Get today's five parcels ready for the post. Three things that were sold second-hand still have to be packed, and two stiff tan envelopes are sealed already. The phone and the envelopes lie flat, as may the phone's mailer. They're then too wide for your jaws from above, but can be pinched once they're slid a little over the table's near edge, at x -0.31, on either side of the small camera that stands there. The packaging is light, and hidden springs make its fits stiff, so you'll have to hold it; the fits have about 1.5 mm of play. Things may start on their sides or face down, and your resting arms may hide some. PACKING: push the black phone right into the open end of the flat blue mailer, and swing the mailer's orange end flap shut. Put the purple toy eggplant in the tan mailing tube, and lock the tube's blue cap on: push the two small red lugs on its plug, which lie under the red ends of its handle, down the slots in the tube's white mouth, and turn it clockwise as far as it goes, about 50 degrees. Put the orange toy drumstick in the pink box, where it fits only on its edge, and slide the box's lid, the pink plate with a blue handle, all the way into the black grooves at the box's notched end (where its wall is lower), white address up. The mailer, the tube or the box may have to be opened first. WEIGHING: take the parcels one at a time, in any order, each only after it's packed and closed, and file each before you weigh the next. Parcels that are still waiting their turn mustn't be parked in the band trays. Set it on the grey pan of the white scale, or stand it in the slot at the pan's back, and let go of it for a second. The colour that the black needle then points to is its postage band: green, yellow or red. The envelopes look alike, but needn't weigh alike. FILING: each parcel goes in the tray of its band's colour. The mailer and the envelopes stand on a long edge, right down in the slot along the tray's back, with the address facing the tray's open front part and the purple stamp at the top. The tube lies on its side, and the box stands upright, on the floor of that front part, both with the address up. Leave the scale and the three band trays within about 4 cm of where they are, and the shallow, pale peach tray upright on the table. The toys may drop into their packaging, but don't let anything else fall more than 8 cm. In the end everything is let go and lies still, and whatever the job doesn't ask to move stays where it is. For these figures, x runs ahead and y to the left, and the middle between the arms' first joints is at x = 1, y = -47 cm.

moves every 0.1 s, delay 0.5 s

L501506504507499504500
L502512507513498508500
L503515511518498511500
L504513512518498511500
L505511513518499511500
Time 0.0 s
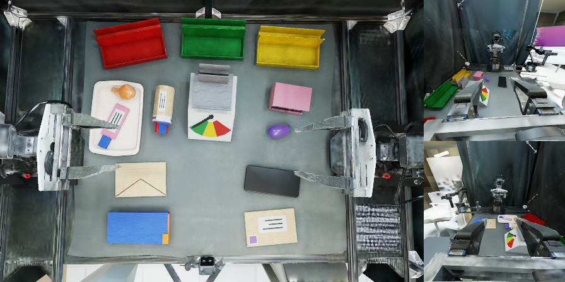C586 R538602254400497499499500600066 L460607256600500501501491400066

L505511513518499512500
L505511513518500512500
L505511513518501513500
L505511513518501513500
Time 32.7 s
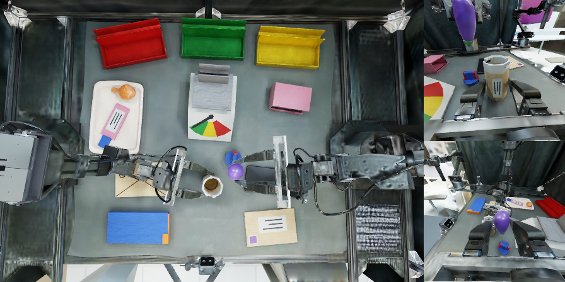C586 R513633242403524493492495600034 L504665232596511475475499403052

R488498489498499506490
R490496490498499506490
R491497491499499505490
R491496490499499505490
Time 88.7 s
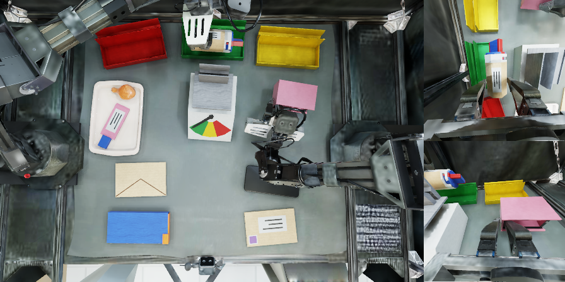C586 R548664293515535593599500484005 L499649330524597498495499400051

L496502510
L496502510
L497499508
L497496507
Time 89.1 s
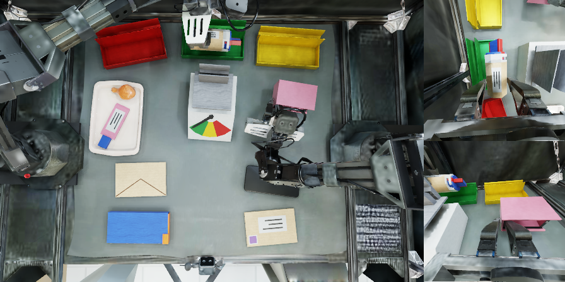C586 R548664293515535593599500484005 L498652332524597498495499400051

L497495505
L497495506
L498495506
L498495505
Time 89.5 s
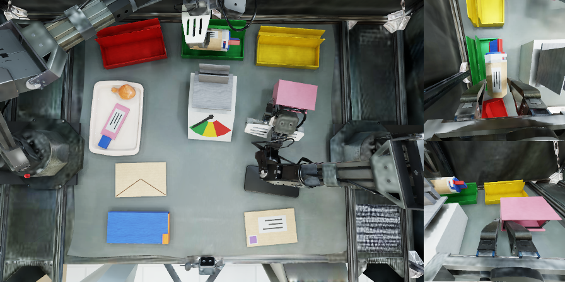C586 R548664293515535593599500484005 L498655334524597498495499400051

L499495504
L501495501
L501495500
L501495499
L501496499
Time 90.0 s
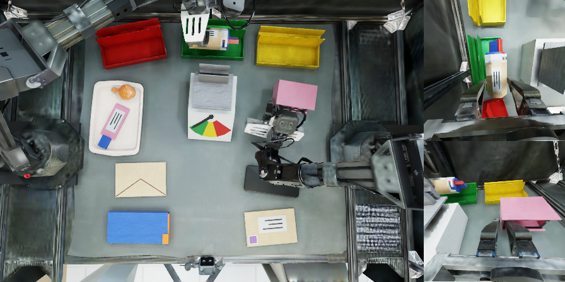C586 R548664293515535593599500484005 L497655335525597498496499400051

L501496500
L501495500
L501496500
L501496500
hold
L501498500
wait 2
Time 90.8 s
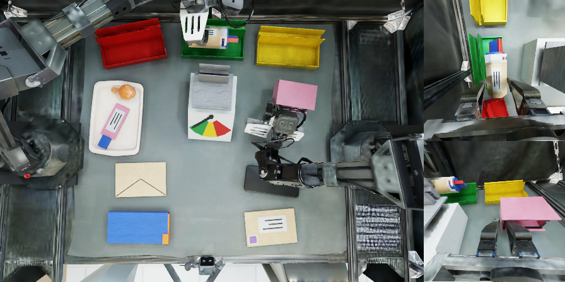C586 R548664293515535593599500484005 L497655336525597498497499400051

hold
hold
R500494490498494495496 L500510500500499499490
R501488480496488489496 L500521501500499498490
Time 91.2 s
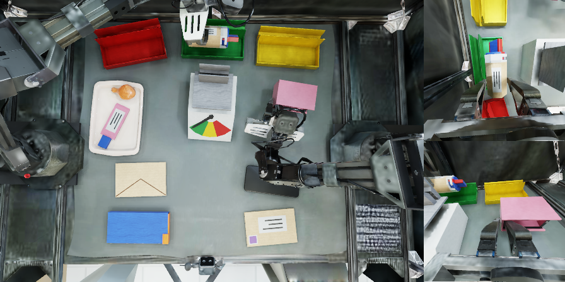C586 R548664293515535593599500484005 L497654336525597498497499400051

R501484473494484487496 L498529500
R502483471493483487496 L497530500499500499490
R503484473494484487496 L496528501
R502484473494484487496 L495529501
R502485474494483487496 L494527501
R501485474494483487496 L494527500498499503490
R501486475494484487496 L494524499498499503490
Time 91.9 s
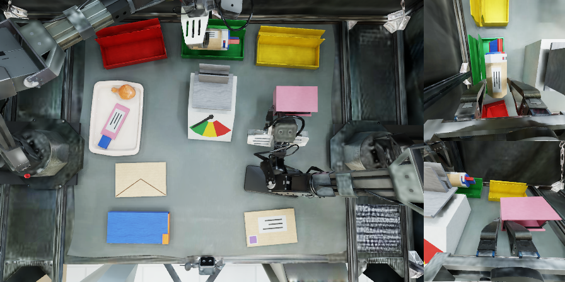C586 R548660286506538592599486499005 L498659336529596499497500400051

R500486476494483487496 L494521499498499503490
R500488477495483487496 L494519499498500503490
R499488477495483488496 L494518499497500503490
R498489478495483487496 L493518499497499503490
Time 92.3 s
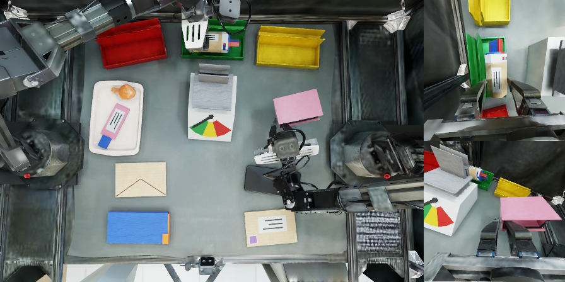C586 R548655276494545589593470521005 L498663336531595500497501400051

R496488479495484487496 L494518499497499503490
R494488479496484488496 L495512500498500503514
R493488479496483488496 L497507500499500502509
R492489479496483487496 L498503500500500501505
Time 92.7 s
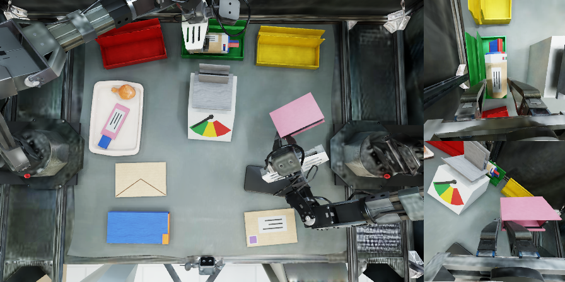C586 R547650267484553583579457543005 L498664336531595501497502400051

R491489481497484487496
R490490481497484488496
R490491482497484488496
R489492483498483487496
